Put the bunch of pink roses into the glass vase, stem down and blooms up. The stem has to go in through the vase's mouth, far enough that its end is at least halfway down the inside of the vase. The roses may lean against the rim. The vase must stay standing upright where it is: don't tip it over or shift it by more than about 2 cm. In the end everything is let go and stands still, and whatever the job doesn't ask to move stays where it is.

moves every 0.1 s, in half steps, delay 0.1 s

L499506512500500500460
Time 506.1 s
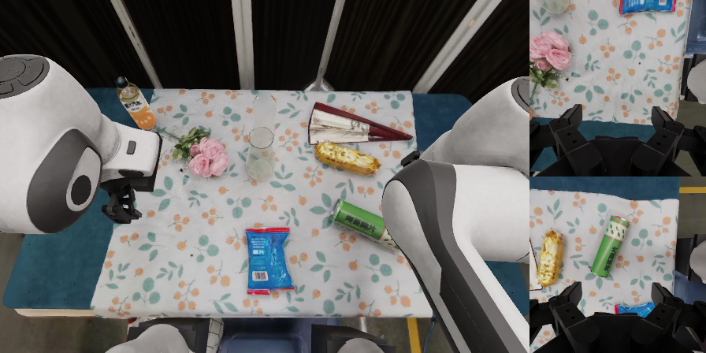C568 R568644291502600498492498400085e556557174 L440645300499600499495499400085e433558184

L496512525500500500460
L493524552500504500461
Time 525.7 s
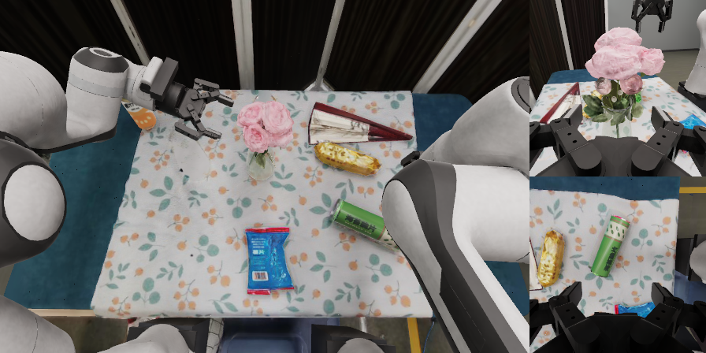C568 R568644291502600498492498400085e556557174 L480655349592528474472502404085e425569269

L476492505
L482494504
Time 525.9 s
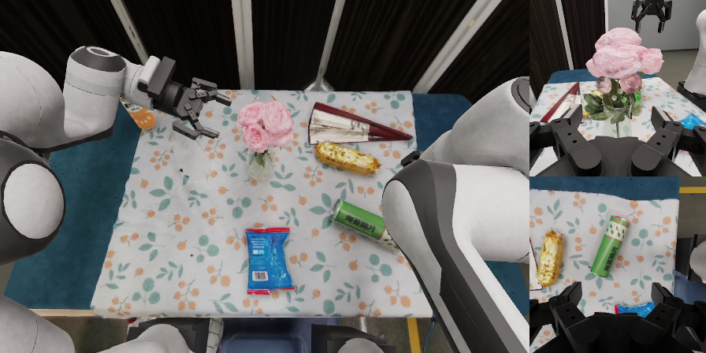C568 R568644291502600498492498400085e556557174 L479655349592528474472502404085e424569269

L486496502
L490496500
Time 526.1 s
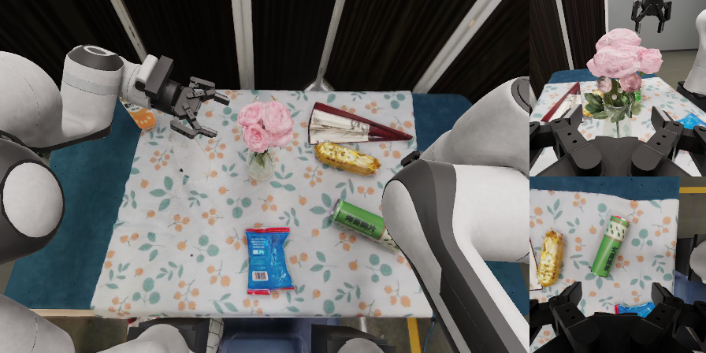C568 R568644291502600498492498400085e556557174 L478654350592528474472502404085e424569269

L493498500
L493498500
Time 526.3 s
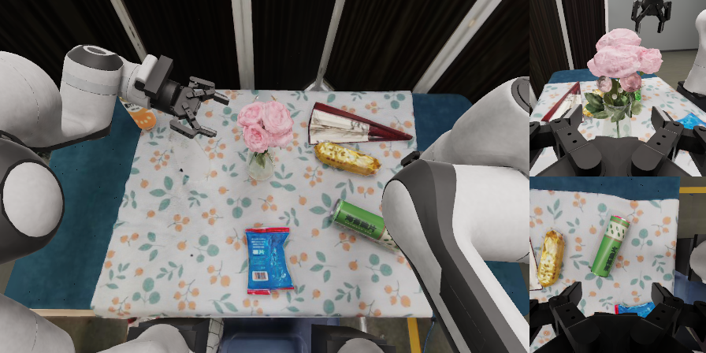C568 R568644291502600498492498400085e556557174 L478654349592528473472502404085e424569269

L493498500
L494498501
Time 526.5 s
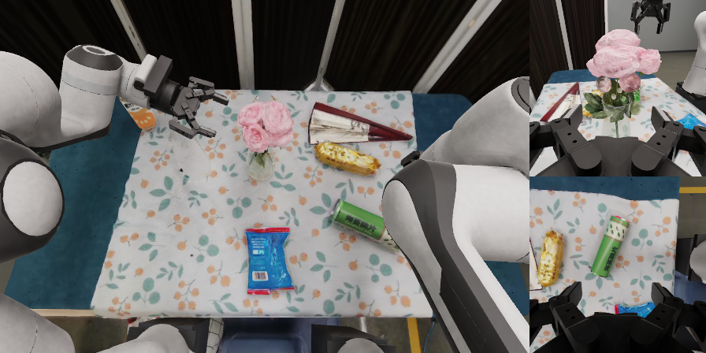C568 R568644291502600498492498400085e556557174 L477654349592527473472501404085e423569270

hold
hold
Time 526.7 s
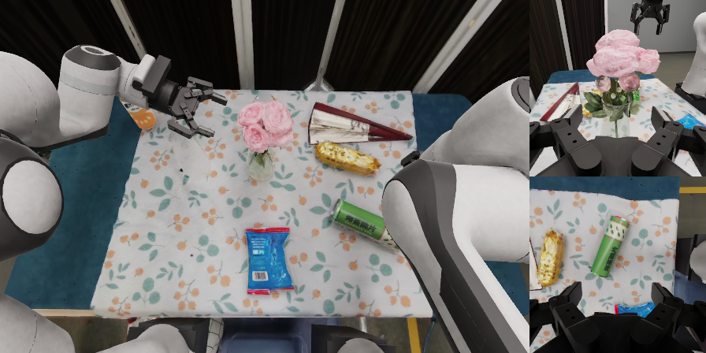C568 R568644291502600498492498400085e556557174 L476654350592527473472501404085e423570270

L504498501
L506498499
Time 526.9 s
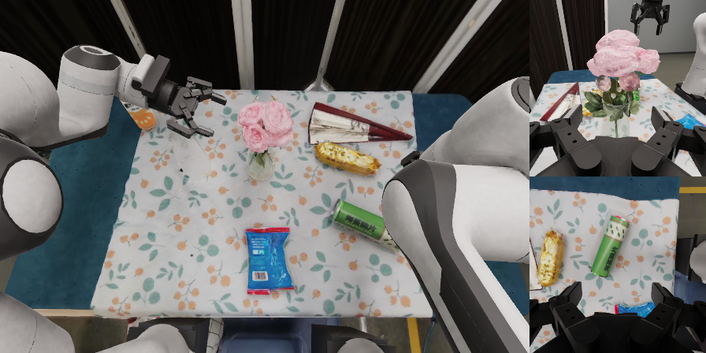C568 R568644291502600498492498400085e556557174 L476654350592527473472501404085e423570270

hold
hold
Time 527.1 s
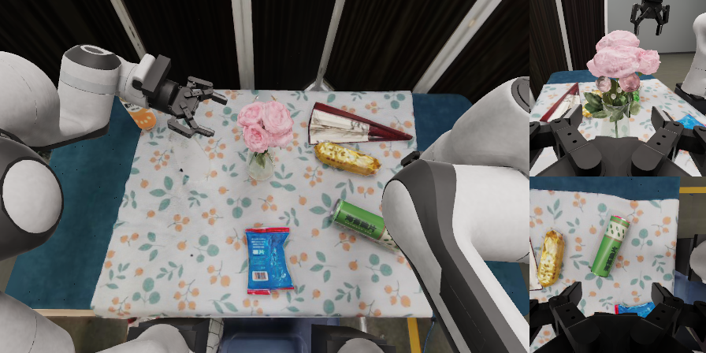C568 R568644291502600498492498400085e556557174 L477654350592527473471501404085e423570270

hold
hold
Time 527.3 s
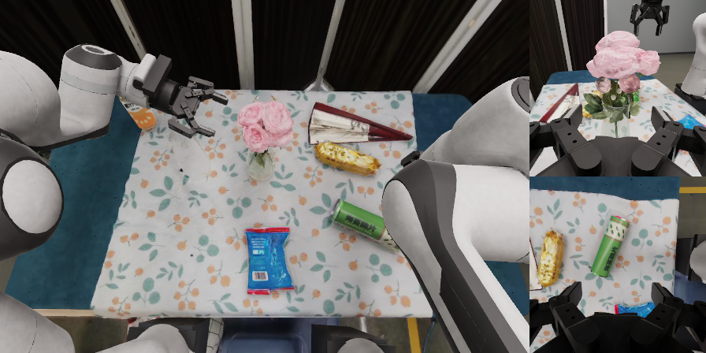C568 R568644291502600498492498400085e556557174 L477654350592526473471501404085e423570270

hold
hold
hold
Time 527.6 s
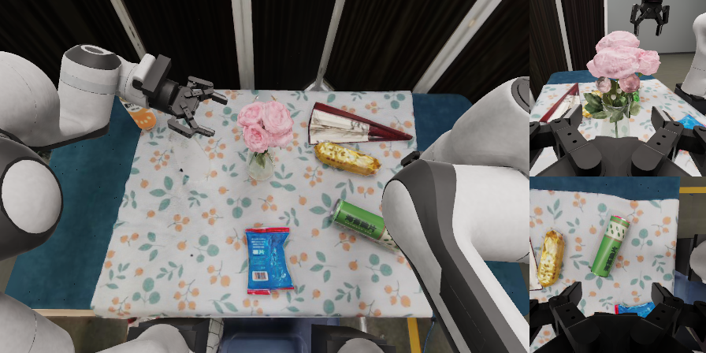C568 R568644291502600498492498400085e556557174 L477654350592526473471501404085e423570270

hold
hold
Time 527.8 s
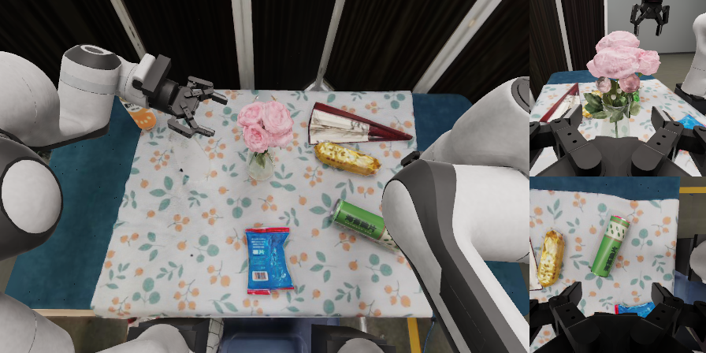C568 R568644291502600498492498400085e556557174 L477654350592526473471501404085e423570270

hold
hold
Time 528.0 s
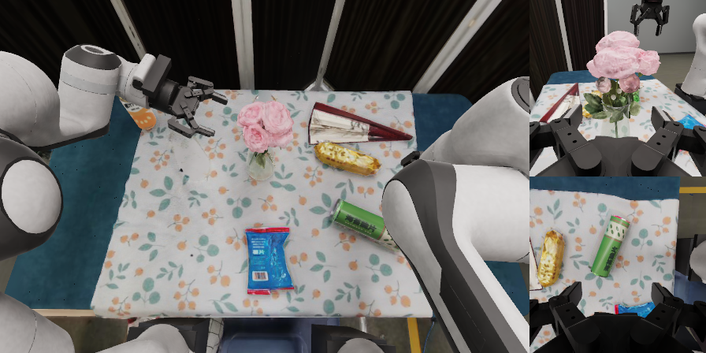C568 R568644291502600498492498400085e556557174 L477654350592526473471501404085e423570270

hold
hold
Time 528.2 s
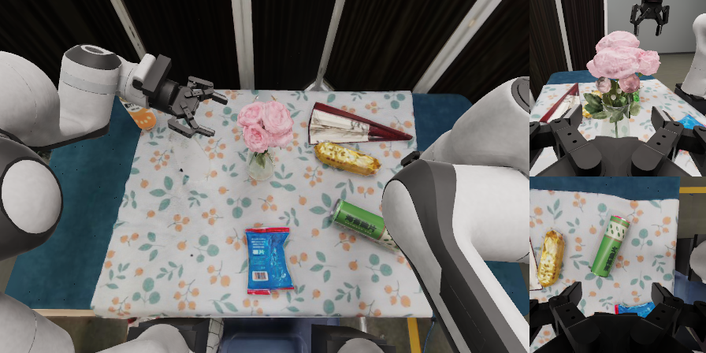C568 R568644291502600498492498400085e556557174 L477654350592526473471501404085e423570270

hold
hold
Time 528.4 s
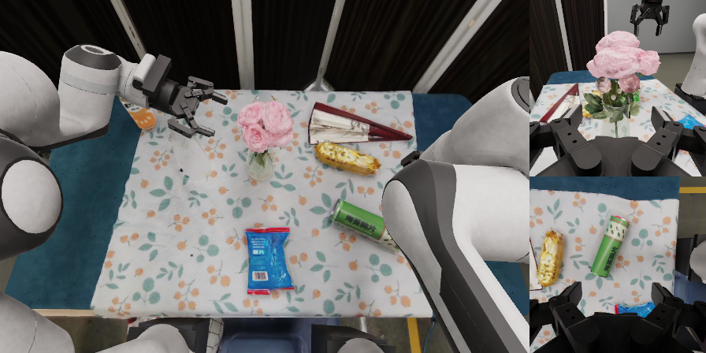C568 R568644291502600498492498400085e556557174 L477654350592526473471501404085e423570270

hold
hold
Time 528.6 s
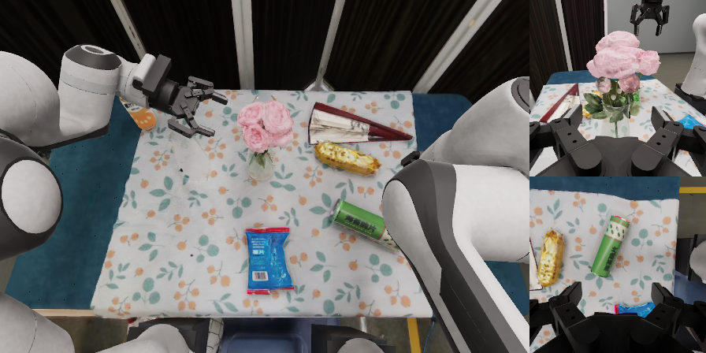C568 R568644291502600498492498400085e556557174 L477654350592526473471501404085e423570270

done
